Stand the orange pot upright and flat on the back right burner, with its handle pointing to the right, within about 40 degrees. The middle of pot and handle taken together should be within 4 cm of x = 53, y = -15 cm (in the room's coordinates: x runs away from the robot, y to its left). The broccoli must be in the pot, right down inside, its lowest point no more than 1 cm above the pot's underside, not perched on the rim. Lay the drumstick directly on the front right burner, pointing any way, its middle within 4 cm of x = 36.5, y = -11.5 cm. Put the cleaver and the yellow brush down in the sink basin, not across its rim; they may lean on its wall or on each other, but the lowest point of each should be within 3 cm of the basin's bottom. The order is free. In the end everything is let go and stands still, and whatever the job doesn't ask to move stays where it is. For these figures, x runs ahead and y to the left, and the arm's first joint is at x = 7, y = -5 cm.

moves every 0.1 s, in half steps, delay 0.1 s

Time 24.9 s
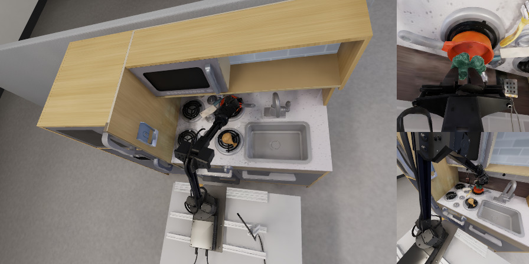C562 R470708368492577563403509477015

R484552507
R491544501
R493536502
R493524502
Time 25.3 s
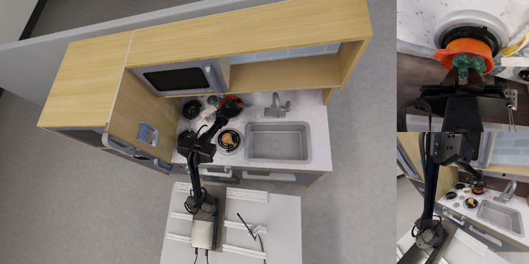C562 R469715370492576565404511475015

R493512502
R497506503
R494506504
R493506502
R493504502
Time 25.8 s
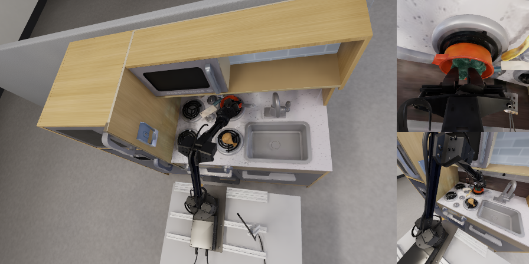C562 R469717370491576565404511475015

R495504502
R497504501
R497502501
R496504500
hold
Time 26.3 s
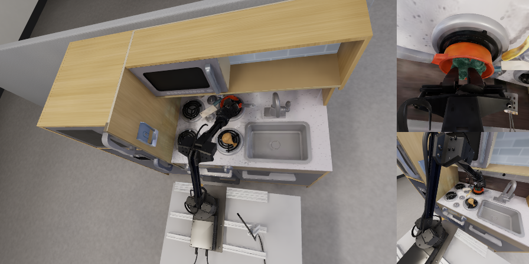C562 R469717371492576565404511475015

hold
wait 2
R500502500498500499514
R500500500497500501514
R499470502500500500511
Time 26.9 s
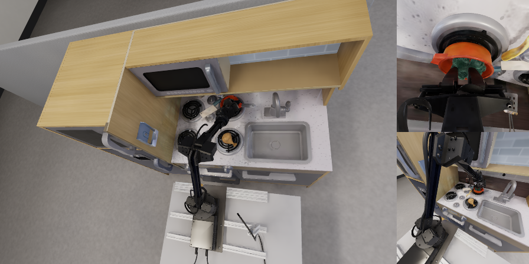C562 R468717371492576565404511474022

R501440503503498499500
R492438488500488489500
R489446474495482481500
R472466461489468468500
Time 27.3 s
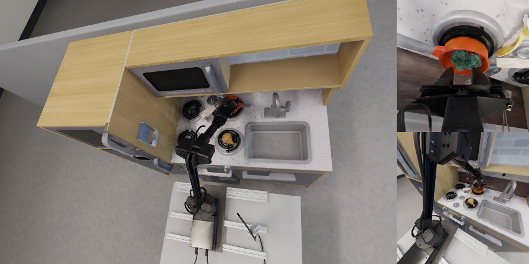C562 R467712369492579561406515468028

R458490454483456457500
R454498474479454455500
R460500499481452454500
R467500508480450453500
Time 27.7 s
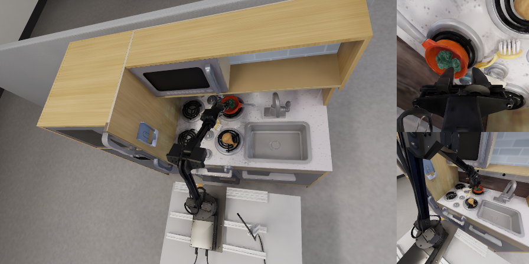C562 R460713361500589546428532438028

R470500512479452455500
R473504513479452455500
R473506513480452453500
R472506517480452453500
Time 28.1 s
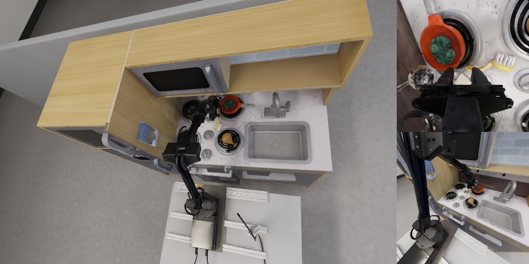C562 R455714362517593533469537413028

R469506520480452453500
R466508521478450453500
R466510521478450453500
R467510524480452453500
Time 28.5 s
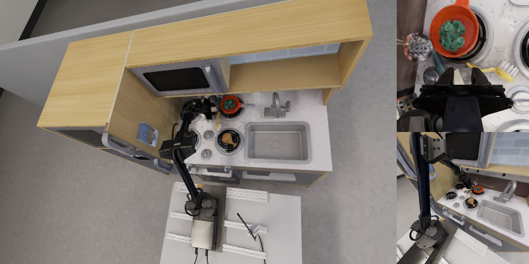C562 R449717365538589527512524404028

R465510523480452453500
R470508521482458459500
R474506518483464466500
R483498515490476475500
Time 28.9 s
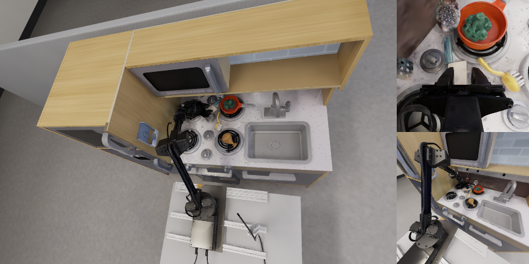C562 R443720369555579528547499412028

R491498512496484483500
R498492510499492491500
R502490507
R507488505
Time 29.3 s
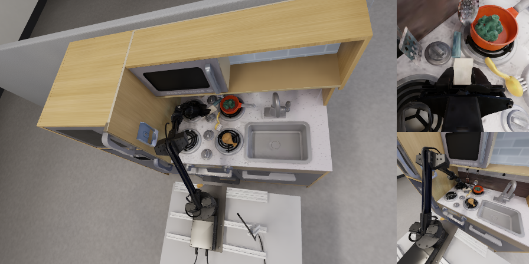C562 R440722370559575530556490418028

R505486504
R506484507
R504488506
R503490503
R505492504
R504496501
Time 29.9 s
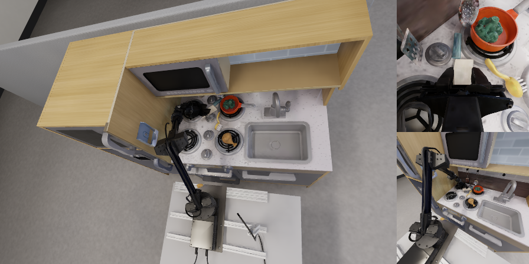C562 R441721371559574531556489418028

hold
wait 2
R515510506502502501527
R530522512502502501527
R529526513502500501514
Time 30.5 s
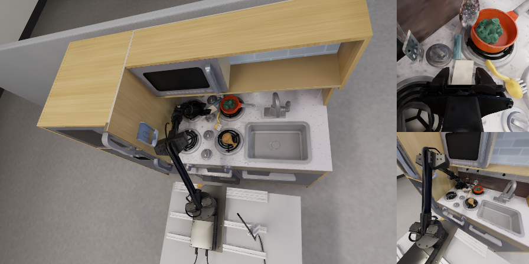C562 R441721371560574532556490418047

R530530512
R527526508
R520522508
R516514504
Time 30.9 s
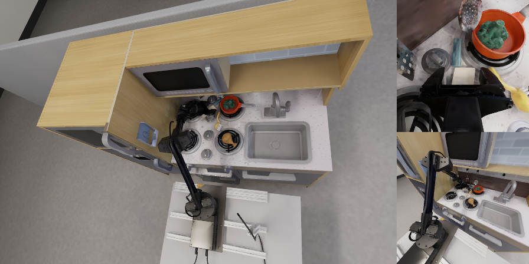C562 R445725374560574532556490418055

R507508503
R504504501
R504504501
hold
R502504501
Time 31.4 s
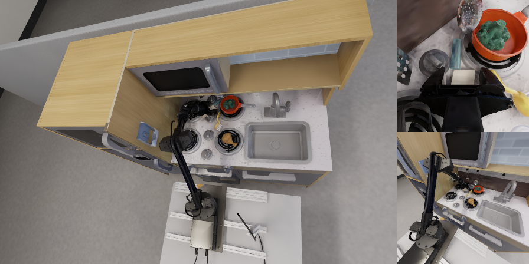C562 R447726374560574532556490418055

hold
hold
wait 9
R500500500500502500460
R501500498498500499460
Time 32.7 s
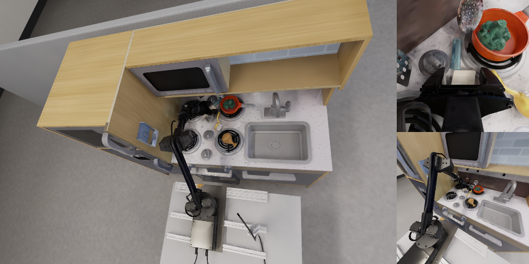C562 R447727374559574532556490418047

R501500498498500499461
R501500498500502500463
R501500498500502500464
R500500500500500500463
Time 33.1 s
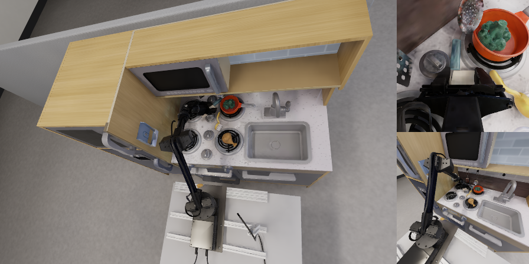C562 R447727374559574532556490418038

R498488495
R495474490497502501490
R487470484
R475472482
R471466476
R470460473
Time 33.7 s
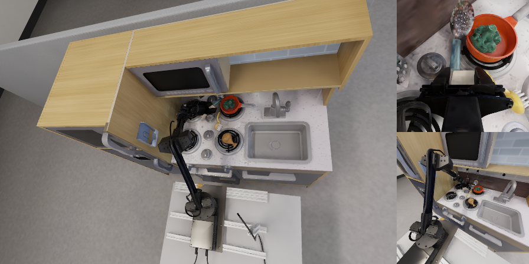C562 R447723372561574530555489417038

R474460485
R485464494
R491480496
R493490497
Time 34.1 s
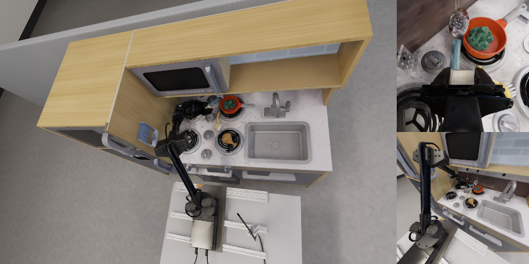C562 R444716369560574531554490417038

R493496497
R493496497
R493496497
R494496498
R494498498
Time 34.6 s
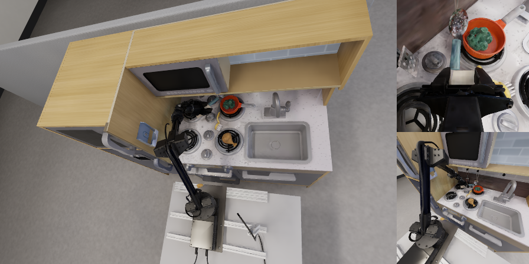C562 R444716369560574531554491417038

hold
hold
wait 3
R523490492499504502490
R547478480500510504490
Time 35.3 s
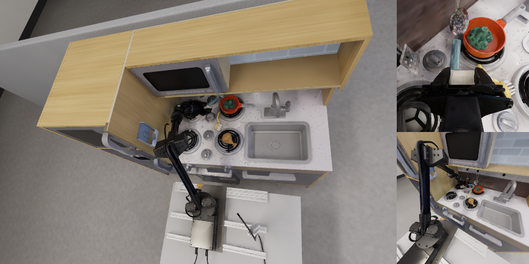C562 R443716368560574531554491417038

R576466465502516505490
R599460450502520507490
R616472440501526509490
R622484436503532510490
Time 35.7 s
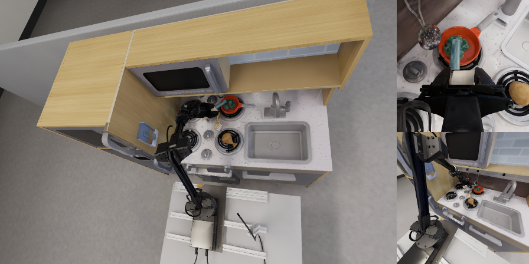C562 R455710360559577524547492412038

R622508434501534509490
R621522431500534511490
R622530429498534510490
R621532431499532508490
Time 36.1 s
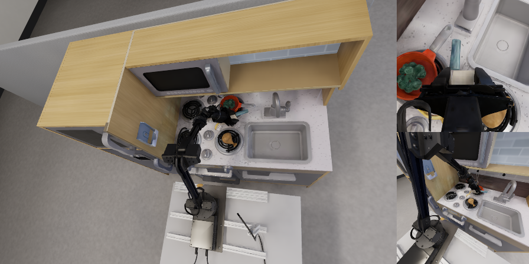C562 R477712347558581512528494404038

R621530431501532509490
R622532429501532509490
R621534427499532508490
R620536424498532510490
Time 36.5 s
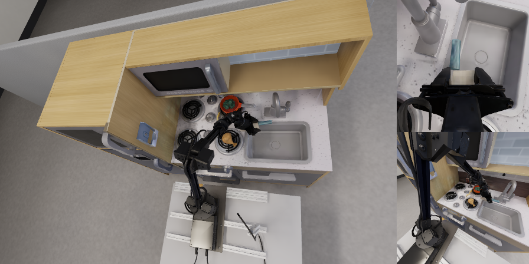C562 R499717335554584501509496400037

R610542431499530508490
R599548438500528506490
R564570458499516504490
R535586475500508500490
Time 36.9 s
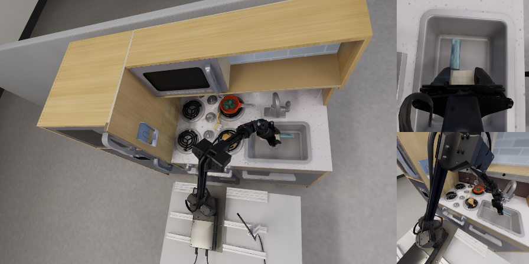C562 R517725323548587491492495400037

R514580486
R504562495
R504542500
R506534500
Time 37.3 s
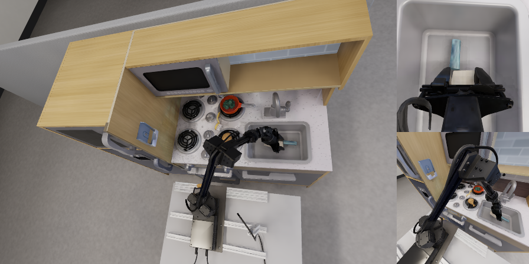C562 R519739321547588490490494401037

R506520500
R504510500
R506502502
R506502502
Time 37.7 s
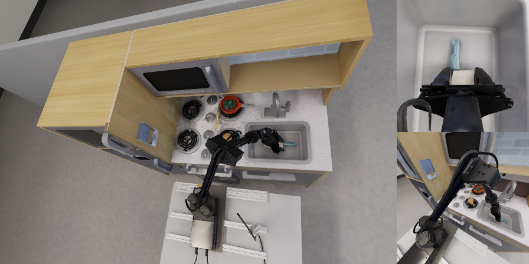C562 R519742321547588489490493401037

R506502502
R506502500
R504502500
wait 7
R499500502500498500514
R500500500500500500514
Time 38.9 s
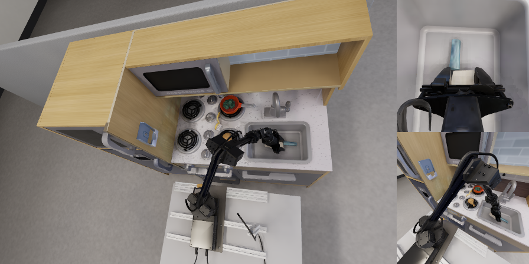C562 R520742321548587490491494401038

R489474502499500502512
R477448504497498501500
R460414508
R450390508
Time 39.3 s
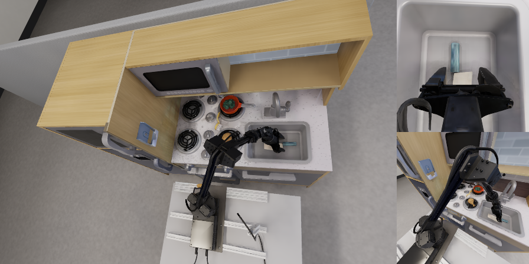C562 R519736320548587489488494401050

R438412517511526500500
R434440520522552500500
R419460520523560502500
R405464519520560504500
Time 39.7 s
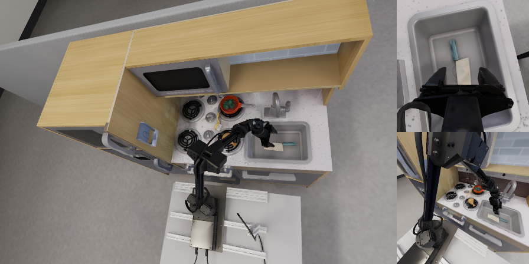C562 R508721322544588485463503407050

R400462521521558502500
R397462522522558500500
R400462521523560502500
R399462523523558502500
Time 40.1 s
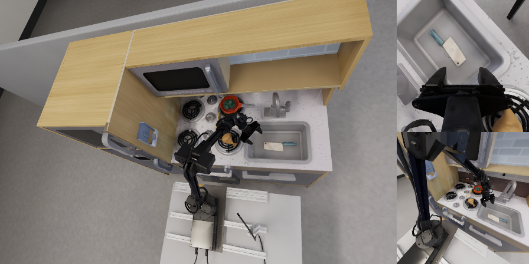C562 R490714325535592481423516438050

R405464523523558502500
R407468524525558503500
R418480524523560502500
R429490524523560502500
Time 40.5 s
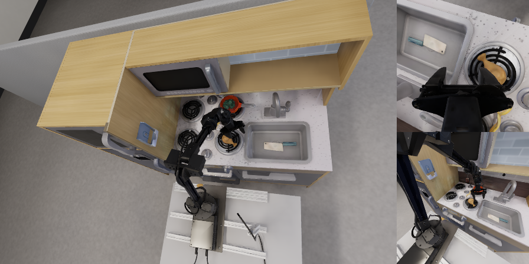C562 R473709329525595483404523486050

R416514545519552505500
R398530568517544505500
R408546571512534502500
R426558563509528504500
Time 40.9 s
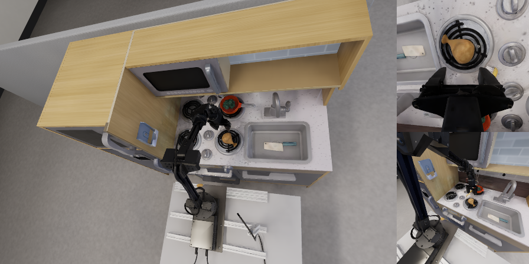C562 R458711339518598489407521530050

R450548545506522502500
R467534530503514503500
R477518515
R485506505
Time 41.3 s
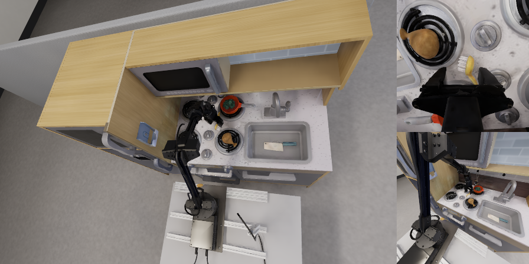C562 R451719348516598492413518545050

R489502500
R489502500
R489502500
R491500501
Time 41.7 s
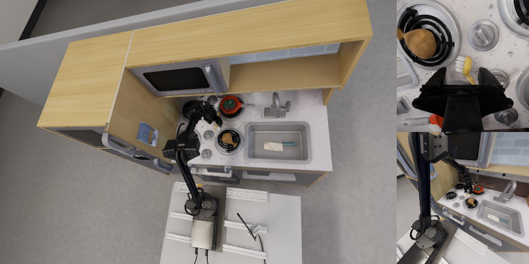C562 R450719348515598492413517545050

hold
hold
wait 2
R509520493498500499500
R520536486495500496500
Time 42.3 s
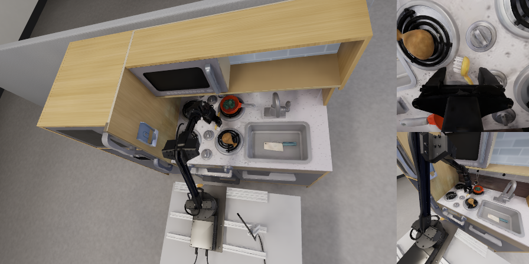C562 R449719348515599493412517545050

R518538486
R513534488
R511526494
R512524492
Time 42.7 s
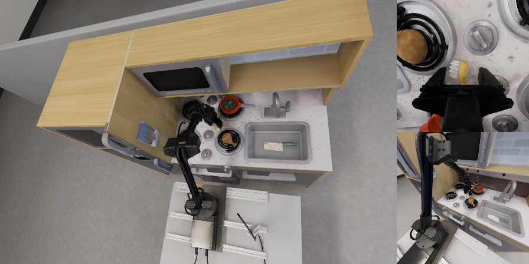C562 R449725348515599493412517544050

R512516492
R509506493
R510500495
R510500495
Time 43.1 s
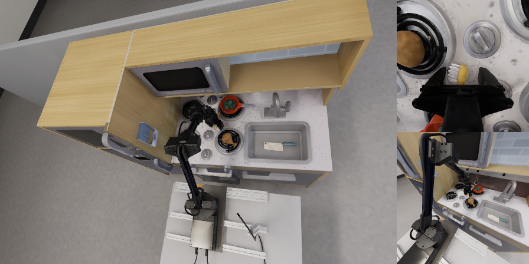C562 R449728348515599492412517544050

R510500495
R510500495
R507500498
R504500500
hold
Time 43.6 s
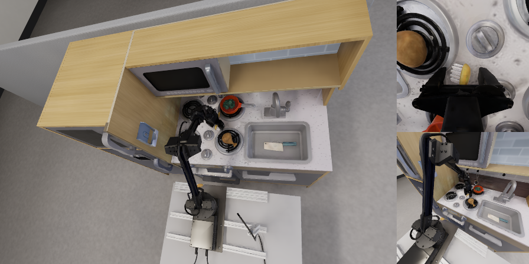C562 R450728347516598492412518544050

hold
hold
R500500500500500500460
R500500500502500501460
R500500500500500500465
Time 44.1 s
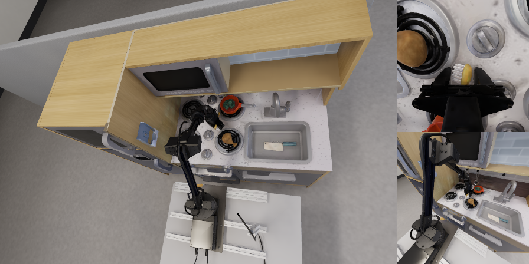C562 R451728347516598492412518544034

R498500499500500500470
R501500498500500500470
R501500498500500500470
R497480497
R494460493499498502490
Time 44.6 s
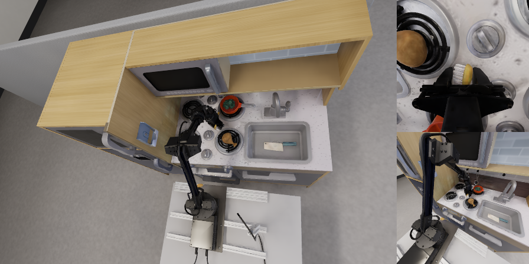C562 R451728347516598492412518544031

R489450489
R487444490
R488454491
R491466495
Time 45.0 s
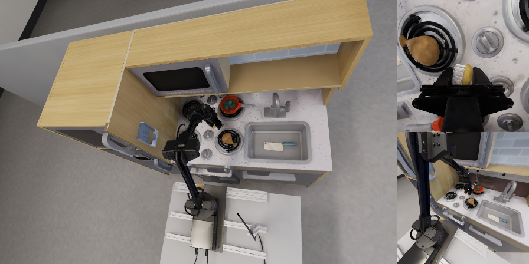C562 R451720345516598491413519545031

R494482498
R494492500
R494498500
R494498500
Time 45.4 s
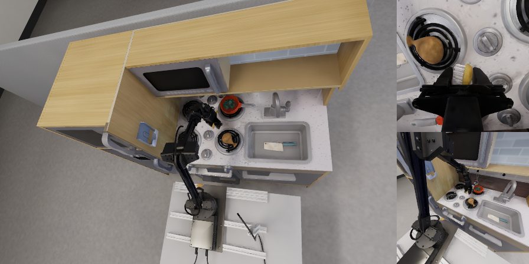C562 R451717344516598491413519546031

R493496502
R494496500
R496498500
R496498500
R496500500
hold
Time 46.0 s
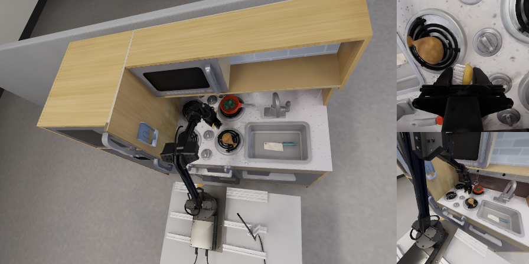C562 R451716344516598491413518546031

hold
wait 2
R523492490501514503490
R548482480503530503490
R580472465503546503490
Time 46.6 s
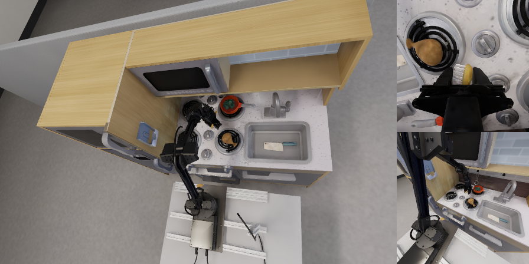C562 R451716343514599491414517548031

R611464451505562504490
R627482444506572502490
R632502442506574502490
R624538441502570505490
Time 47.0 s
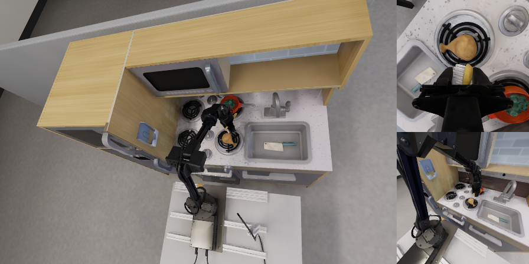C562 R470711335507599489439513578031

R621562444503568503490
R604578448500562504490
R591584454500554504490
R559592469501532503490
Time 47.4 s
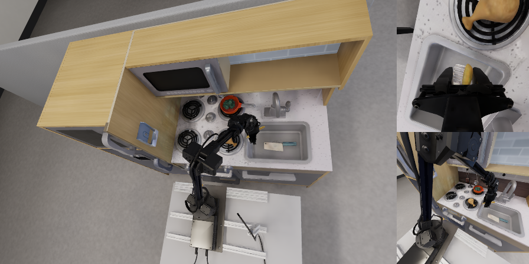C562 R490722325500599490477510597031

R533596481500512500490
R514580491
R505564493
R505546498
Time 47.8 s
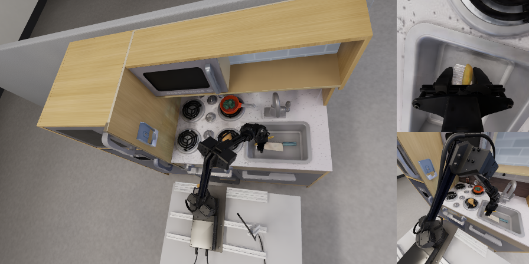C562 R495738322498599490485510598031

R505538498
R507522498
R507510498
R508504501
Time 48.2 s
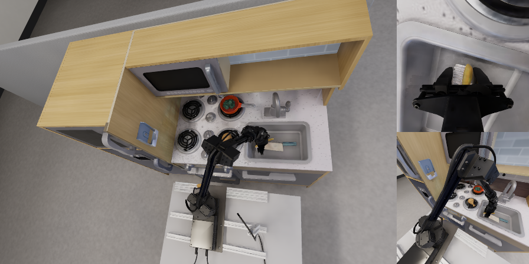C562 R495743322498599489485510598031

R506504500
R506504500
R507504498
R505504498
R504502500
hold
